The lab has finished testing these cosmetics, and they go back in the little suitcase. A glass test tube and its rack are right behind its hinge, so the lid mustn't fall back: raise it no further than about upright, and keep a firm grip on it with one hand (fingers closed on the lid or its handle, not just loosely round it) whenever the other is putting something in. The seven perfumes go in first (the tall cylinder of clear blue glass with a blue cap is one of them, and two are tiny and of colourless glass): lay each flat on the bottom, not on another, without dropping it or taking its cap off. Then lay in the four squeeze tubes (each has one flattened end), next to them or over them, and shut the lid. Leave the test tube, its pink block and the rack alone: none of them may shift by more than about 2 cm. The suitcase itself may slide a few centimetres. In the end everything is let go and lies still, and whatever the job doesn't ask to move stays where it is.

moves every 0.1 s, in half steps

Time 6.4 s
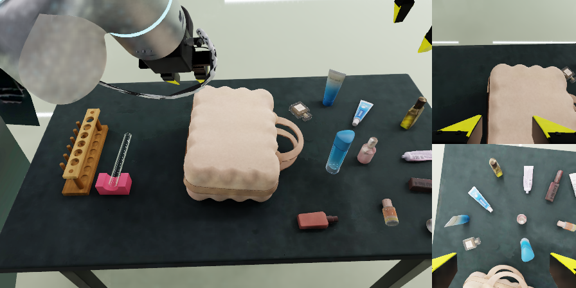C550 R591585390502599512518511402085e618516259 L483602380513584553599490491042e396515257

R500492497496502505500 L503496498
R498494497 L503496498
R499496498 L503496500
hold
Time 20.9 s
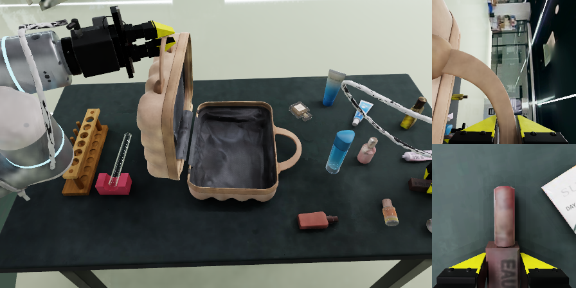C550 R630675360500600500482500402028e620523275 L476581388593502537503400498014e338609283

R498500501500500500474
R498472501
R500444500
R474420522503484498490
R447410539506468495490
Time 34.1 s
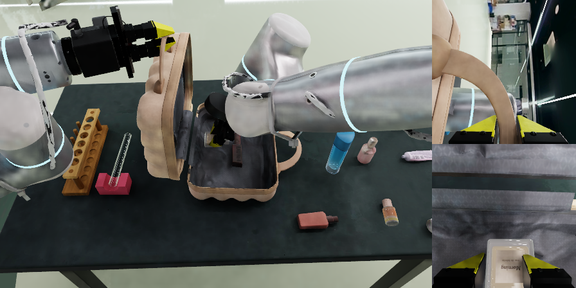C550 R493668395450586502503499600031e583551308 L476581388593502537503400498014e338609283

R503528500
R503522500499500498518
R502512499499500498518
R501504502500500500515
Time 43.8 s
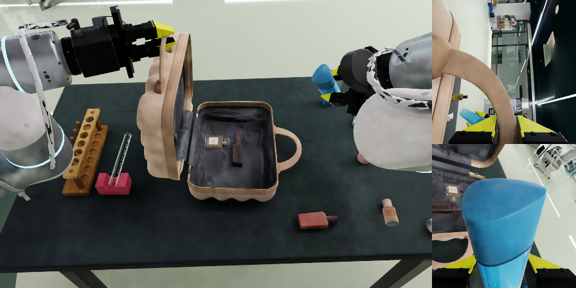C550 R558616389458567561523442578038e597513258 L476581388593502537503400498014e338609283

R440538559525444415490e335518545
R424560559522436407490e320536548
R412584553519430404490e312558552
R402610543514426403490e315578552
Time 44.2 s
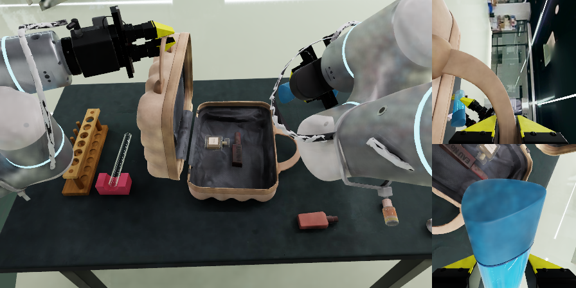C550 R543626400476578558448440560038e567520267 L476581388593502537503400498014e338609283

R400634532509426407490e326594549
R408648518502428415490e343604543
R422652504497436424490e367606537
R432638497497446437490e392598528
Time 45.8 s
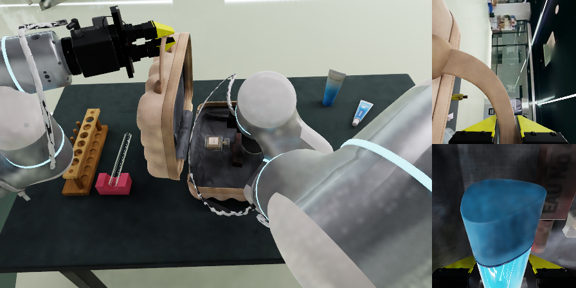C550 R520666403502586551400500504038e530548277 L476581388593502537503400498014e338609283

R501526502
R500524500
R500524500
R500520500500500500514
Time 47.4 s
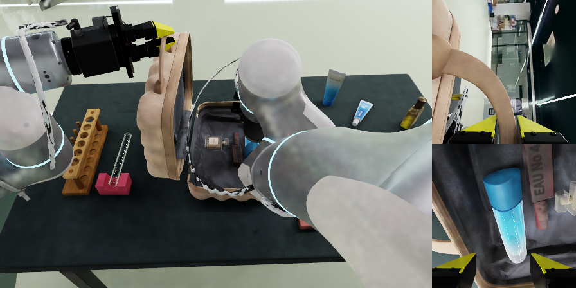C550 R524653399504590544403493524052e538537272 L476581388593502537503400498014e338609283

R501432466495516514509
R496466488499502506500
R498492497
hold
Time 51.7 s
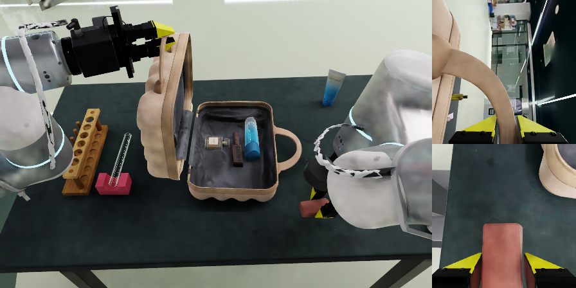C550 R553661341475597496493502600036e590513260 L476581388593502537503400498014e338609283

R473412602505500504490
R474420604e495504509
R475424605e491506517
R475428605
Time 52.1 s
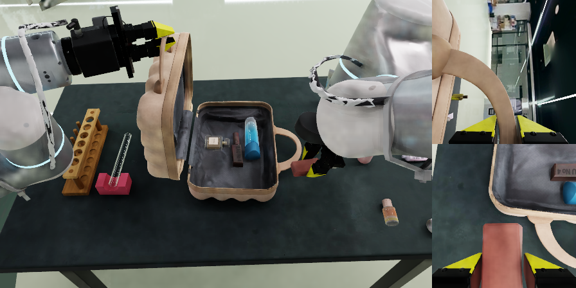C550 R549647358475597497493502600036e590514262 L476581388593502537503400498014e338609283

R475430605
R483454569
R492480532
hold
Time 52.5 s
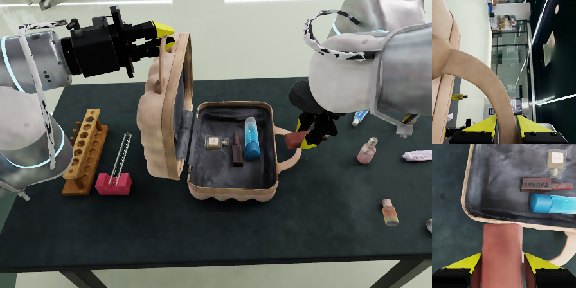C550 R546639369474597498493500600036e589515265 L476581388593502537503400498014e338609283

hold
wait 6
R495500509502500499490e494502505
R481498535503502498490e480510520
R464498568506504495490e459522542
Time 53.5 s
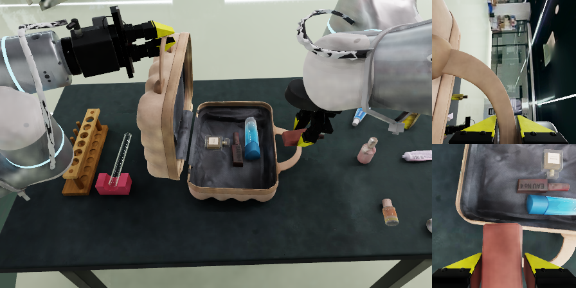C550 R545639371475597499495500600036e588516267 L476581388593502537503400498014e338609283

R442504598507504492490e442538565
R420520612507502492490e431556584
R398540617505502494490e425574599
R382562609e426590608
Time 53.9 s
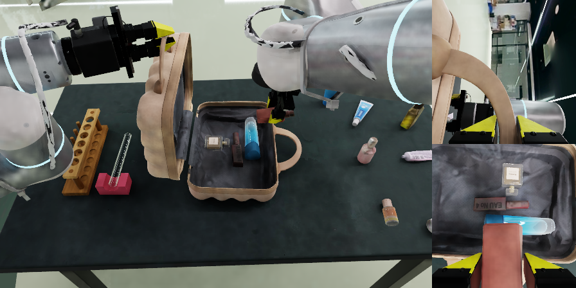C550 R531641391479598504499496600036e576525281 L476581388593502537503400498014e338609283

R372580596500502500490e432604608
R374592580496504505490e442612601
R384598562492502506490e453614590
R403590548493504508490e465606575
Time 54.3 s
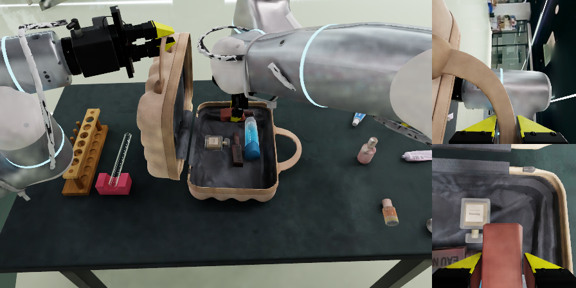C550 R506657408477597502502498600036e565546300 L476581388593502537503400498014e338609283

R423574534496504508490e476584554
R453550518496502505490e486554534
R479522509e494526515
R494504505
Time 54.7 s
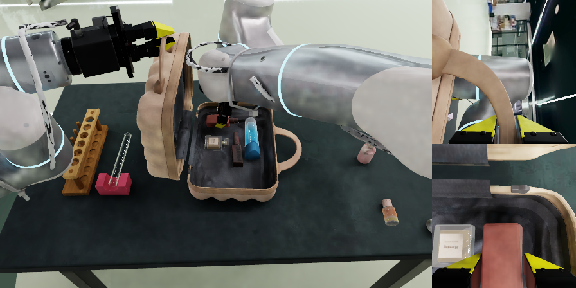C550 R498665411474597501504500600036e562556307 L476581388593502537503400498014e338609283

R500496503
R500496503
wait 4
R502510499
R500522497
R501534492
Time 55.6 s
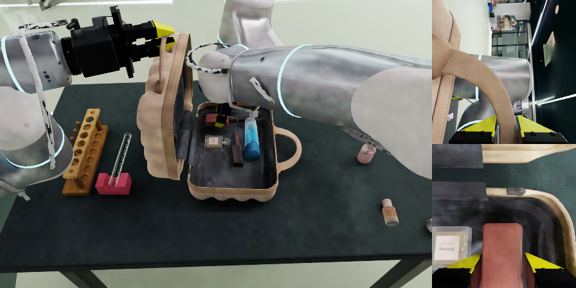C550 R497666412473596502504499600036e562556307 L476581388593502537503400498014e338609283

R503532490
R504530492
R502530499
R502522499499500498514
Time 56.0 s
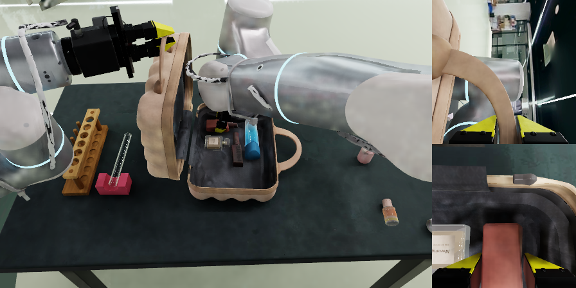C550 R497671411474596501504500600036e561558307 L476581388593502537503400498014e338609283

R502514496499500498506
hold
hold
hold
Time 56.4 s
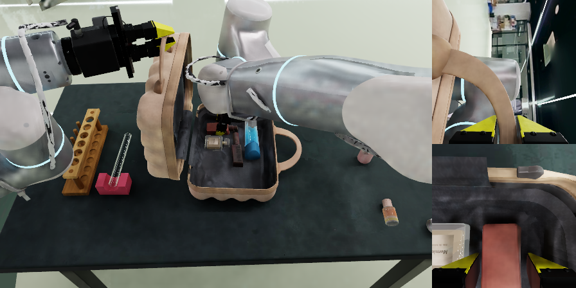C550 R497672411474597501504500600042e561558307 L476581388593502537503400498014e338609283

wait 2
R500472500
R500444500
R521416488496514498500
R545404473492530493500
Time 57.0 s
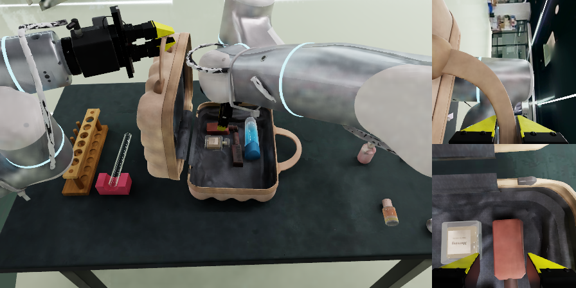C550 R500663408476597499512504599042e563553304 L476581388593502537503400498014e338609283

R563406461490534490500
R571414455489532489500
R576420451489532489508
R579422452489532489508
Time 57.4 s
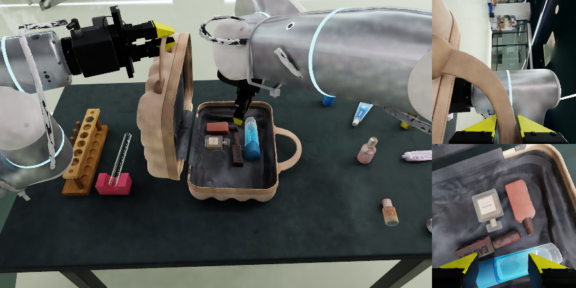C550 R514649398484599495536511593046e567540296 L476581388593502537503400498014e338609283

R578422450489532489505
R577424453490532490500
R548450473496518495500
R519476492
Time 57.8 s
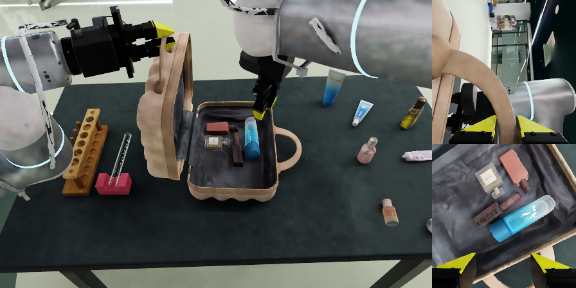C550 R526637391488599492552513584049e572532288 L476581388593502537503400498014e338609283

R502498496
R499502496
hold
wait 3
R515504496498506497500e504500502
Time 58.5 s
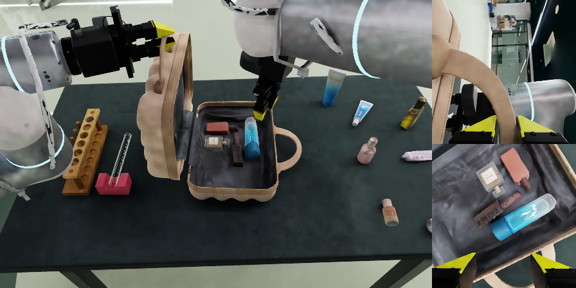C550 R526637391489599492553513584049e573531288 L476581388593502537503400498014e338609283

R554518488492520493500e520496502
R609534474484536489500e541492504
R663552455478554484500e564488504
R698566432472566481500e581488500
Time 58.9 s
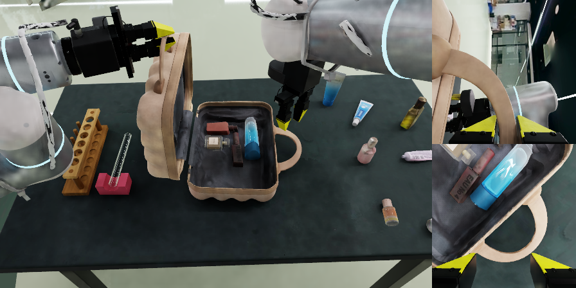C550 R542643386493599486572515568049e578530288 L476581388593502537503400498014e338609283

R710572405468572479500e592488497
R707574382464574477500e598490495
R690572366463570478500e596492494
R660564361464562480500e589496491
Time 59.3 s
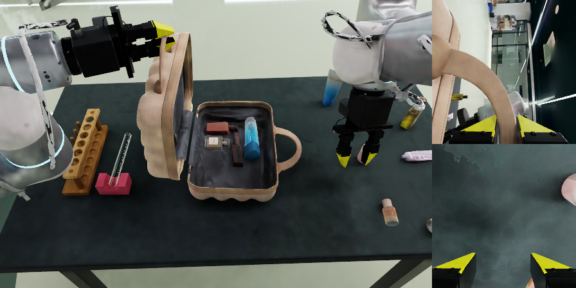C550 R583658361497593463599509514049e596528287 L476581388593502537503400498014e338609283

R630554367468554482500e580498489
R594540392475540487500e563500489
R554524430484522492500e541500494
R524510469493510498500e519500498
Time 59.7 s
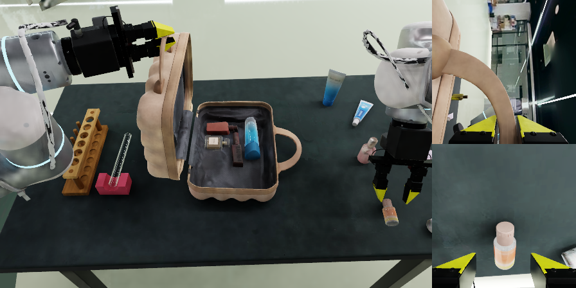C550 R599665344495587451599500489049e607527285 L476581388593502537503400498014e338609283

R507502492
hold
hold
hold
R499508493
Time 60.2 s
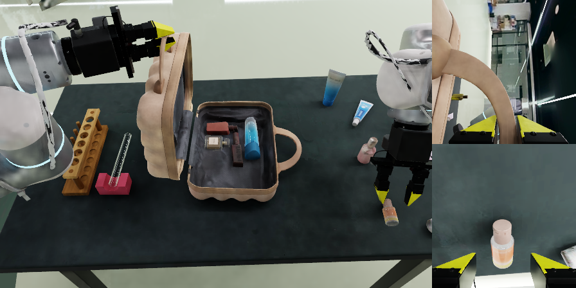C550 R599665343494587451599500488049e607527285 L476581388593502537503400498014e338609283

R497520487
R495526481
R496528478
R498524481
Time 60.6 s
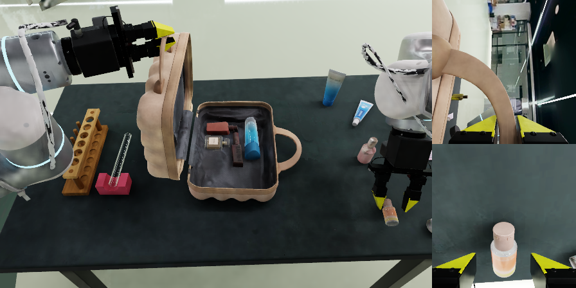C550 R599668341494587451599500488049e607528286 L476581388593502537503400498014e338609283

R498524481
R498528481
R498524481
R500514487497498500460
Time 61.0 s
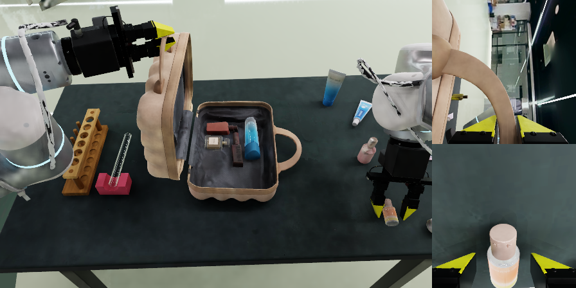C550 R598673338494587451599500488049e606528287 L476581388593502537503400498014e338609283

R499506496500498500460
R499502498500500500465
R500502500500500500474
R500502500500500500475
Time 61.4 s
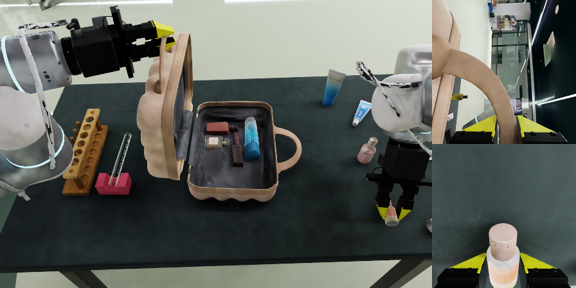C550 R598673338494587451599500488027e606528287 L476581388593502537503400498014e338609283

R500502500500500500475
R500474500
R500446500
R493410508506514498490
R488388514513530497490
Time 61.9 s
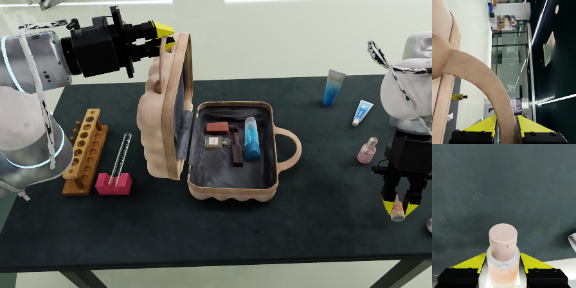C550 R598662337493587451598497481027e609524280 L476581388593502537503400498014e338609283

R475378520517534499490
R463380518517534499490
R449386522516534498490
R437392526514534499490
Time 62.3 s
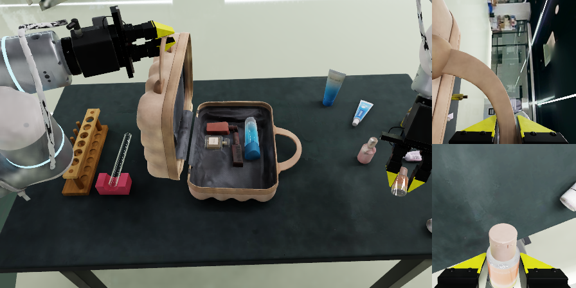C550 R590641341484592463589497455027e615517263 L476581388593502537503400498014e338609283

R428402531514532499490
R421408536516532498490
R450444524512518499490
R480476510506502498490
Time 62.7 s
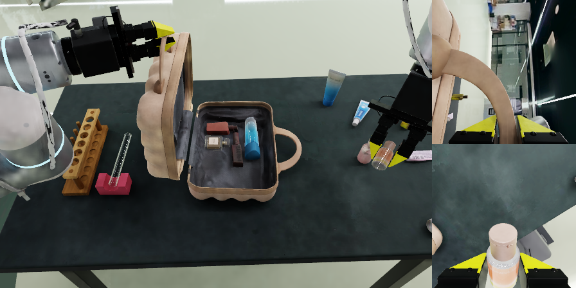C550 R579628346480594473580500440027e612513255 L476581388593502537503400498014e338609283

hold
hold
hold
hold
R495500506500502500490e497500502
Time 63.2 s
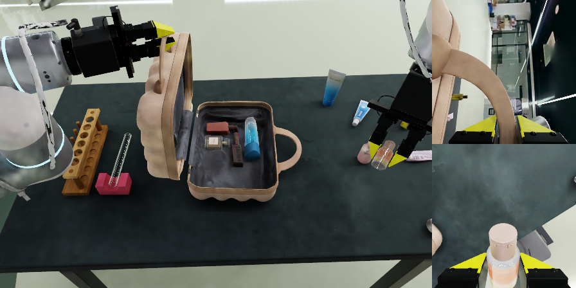C550 R579628346480594474580500440027e612513255 L476581388593502537503400498014e338609283

R481502528505510496490e486502511
R456508554511518494490e470502523
R428516576514524495490e453506537
R402526589514530495490e440512554
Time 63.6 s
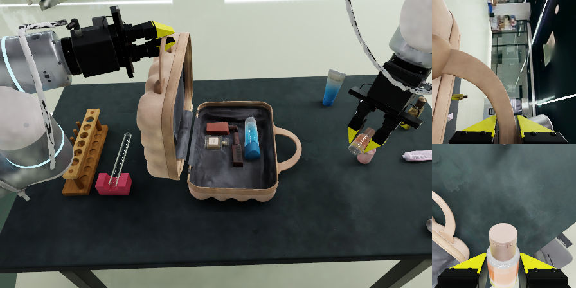C550 R568629359479597485568503427027e605514260 L476581388593502537503400498014e338609283

R380540593512534496490e431520568
R355558590510536500490e427530579
R336576579505538506490e427542589
R323592562499538511490e429554595
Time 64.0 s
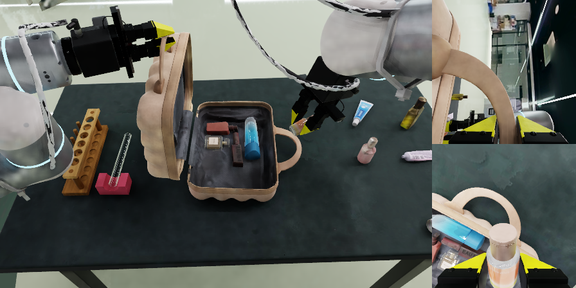C550 R540638378473596499541511410027e593520274 L476581388593502537503400498014e338609283

R319602541494538515490e436562597
R321606520489536521490e444570594
R332604501484534525490e455572588
R353594490482532522490e464570578
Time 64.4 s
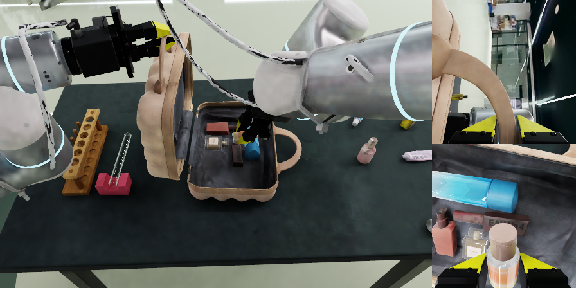C550 R507654384459591504510509401027e583531290 L476581388593502537503400498014e338609283

R378578483483528521490e475564565
R407558481485520517490e481550548
R444538483489512511490e489534531
R474516495496504505490e495516514
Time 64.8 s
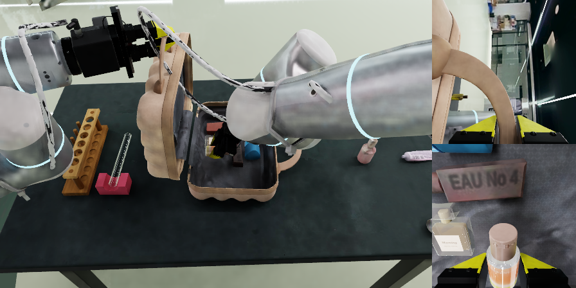C550 R492664382451587502496500400027e580540299 L476581388593502537503400498014e338609283

R492504499
hold
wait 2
R498512501
R497524500
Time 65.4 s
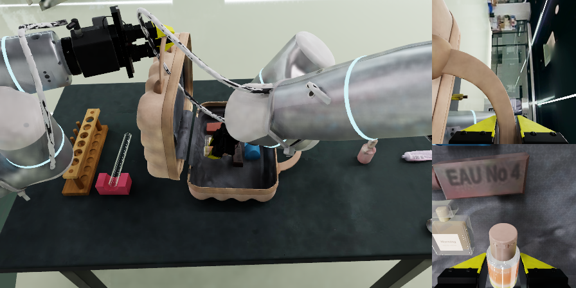C550 R491664382450587503496501400027e580541299 L476581388593502537503400498014e338609283

R499534498
R498526497
R499524498
R499524498
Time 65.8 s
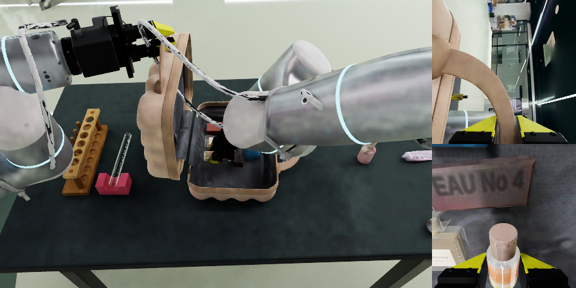C550 R491670382450587503496501400027e578543301 L476581388593502537503400498014e338609283

R500518497497500500514
R500510497497500500506
hold
hold
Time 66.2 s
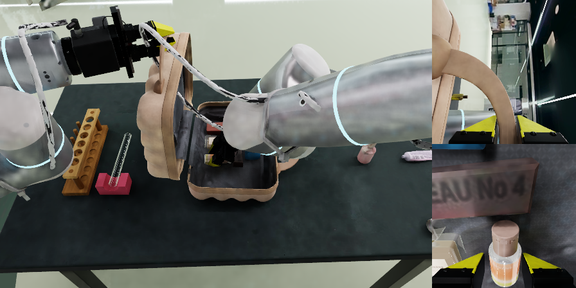C550 R491671382450587502496500400033e578544302 L476581388593502537503400498014e338609283

hold
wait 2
R500474500
R500446500
R528416504499498486500
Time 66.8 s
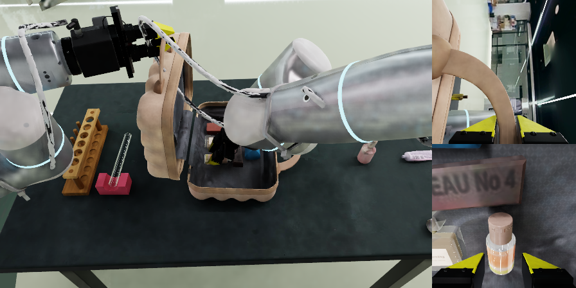C550 R492667381452588499496497400033e579541300 L476581388593502537503400498014e338609283

R558404506495496471500
R581402513497496464500
R590406519497496464500
R595412518496496462525
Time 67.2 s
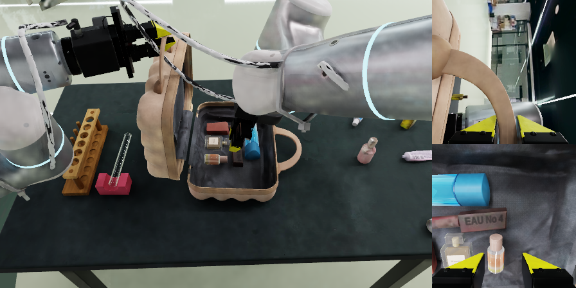C550 R508652380476597491499491400037e578531289 L476581388593502537503400498014e338609283

R593414519497498464525
R590416519496498465515
R592420515495496464500
R553448517500498480500
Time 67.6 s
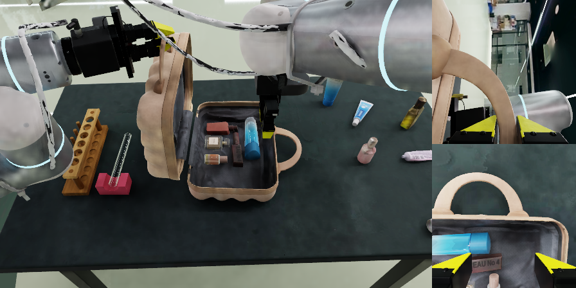C550 R526639381501599486499486401057e577527284 L476581388593502537503400498014e338609283

R513474513
R501494502
hold
hold
R518516501498502491500e490504503
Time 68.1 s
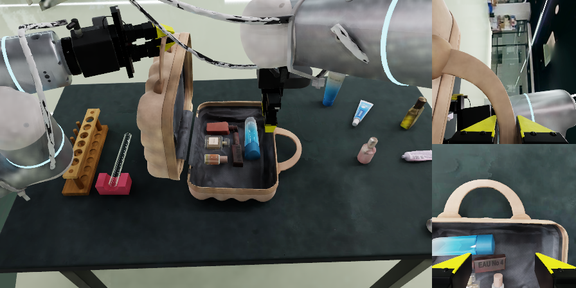C550 R527637382503599487498487401057e575528284 L476581388593502537503400498014e338609283

R566558504495504468500e455520514
R630604508492508438500e414544529
R686624505491512413500e380570538
R718610503492512398500e362592541
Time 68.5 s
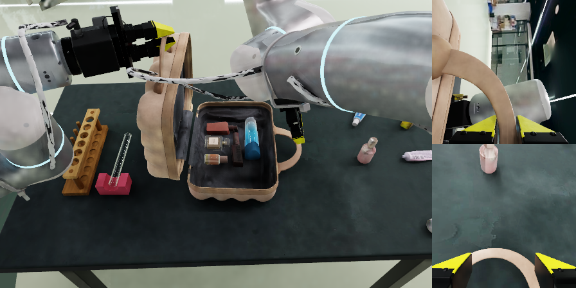C550 R554652384545588482486487402057e561536288 L476581388593502537503400498014e338609283

R722570502495510392500e361608537
R692528506498506400500e376612530
R645498504499504417500e402598520
R586492504500502447500e437570513
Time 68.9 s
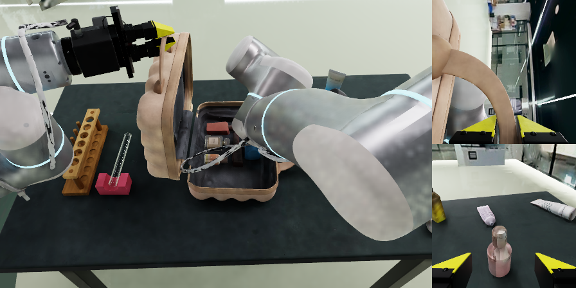C550 R586656385585549479477498403057e541552293 L476581388593502537503400498014e338609283

R535498503500500477500e471534505
R510498503501500494500
hold
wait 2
R507510499
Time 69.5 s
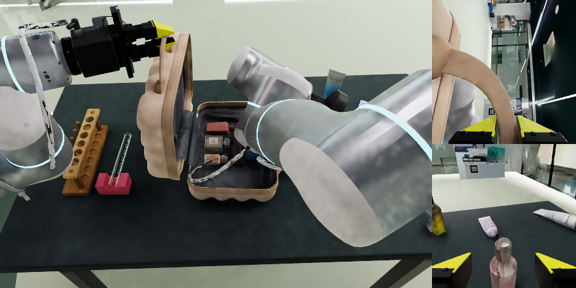C550 R590656386589541479477500403057e538556294 L476581388593502537503400498014e338609283

R513520497
R519526495
R522528493
R521526494
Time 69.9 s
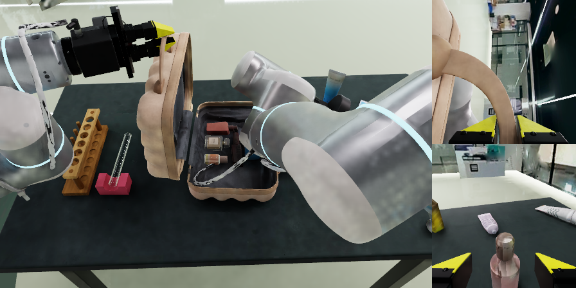C550 R593660385589541479477500403057e538557295 L476581388593502537503400498014e338609283

R519526492
R521526494
R522528493
R519524492
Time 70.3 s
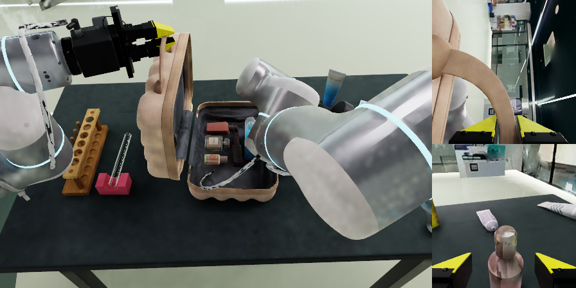C550 R596664385589541479477500403057e539558296 L476581388593502537503400498014e338609283

R519524492
R521526494
R515518493499500498460
R509510495499500498460
